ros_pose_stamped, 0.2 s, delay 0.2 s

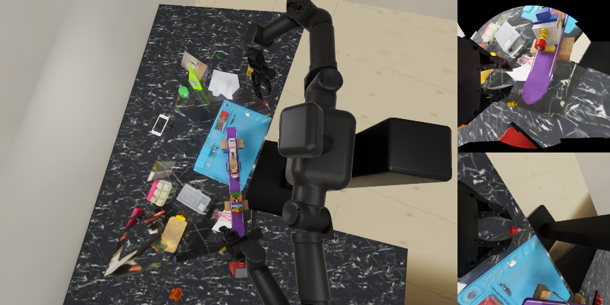R 167 -380 62, -40 37 -84, 68 73 0, 49. L 235 399 79, 39 -2 -92, -49 84 -22, 41. Camera 245 211 1259, 4 -19 -98, -98 -21 0
right_pose: {position: {x: 0.1670, y: -0.3795, z: 0.0625}, orientation: {x: -0.349, y: -0.892, z: -0.103, w: 0.266}}
right_gripper: {position: 0.0490}
left_pose: {position: {x: 0.2345, y: 0.3985, z: 0.0785}, orientation: {x: -0.272, y: 0.942, z: -0.063, w: 0.187}}
left_gripper: {position: 0.0413}

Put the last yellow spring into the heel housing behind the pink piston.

right_pose: {position: {x: 0.1666, y: -0.3797, z: 0.0624}, orientation: {x: -0.349, y: -0.893, z: -0.102, w: 0.266}}
right_gripper: {position: 0.0497}
left_pose: {position: {x: 0.2173, y: 0.4432, z: 0.0640}, orientation: {x: -0.301, y: 0.934, z: -0.012, w: 0.192}}
left_gripper: {position: 0.0410}
